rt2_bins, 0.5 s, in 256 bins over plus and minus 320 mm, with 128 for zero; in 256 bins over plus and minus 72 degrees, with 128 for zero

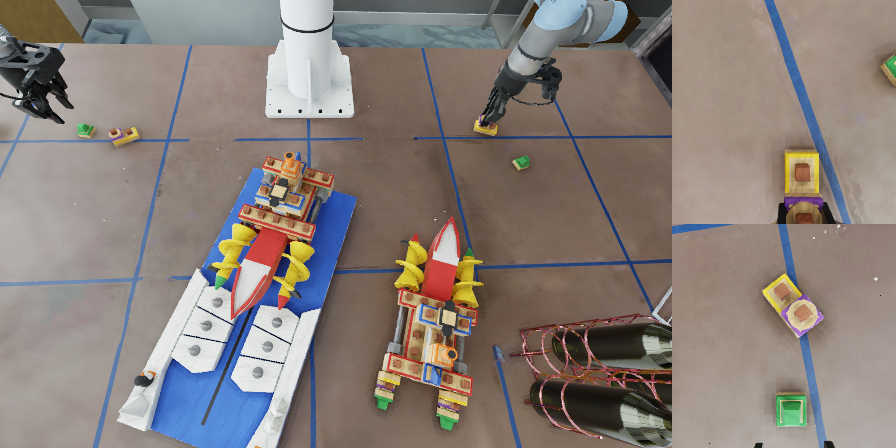R 167 -633 75, 1 0 -100, 99 -17 0, 49. L 165 516 42, 0 0 -100, 94 -34 0, 31. Camera 795 8 705, -42 7 -91, 6 100 5

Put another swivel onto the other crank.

0 128 128 128 128 128 128 110 128 128 126 129 128 127 255
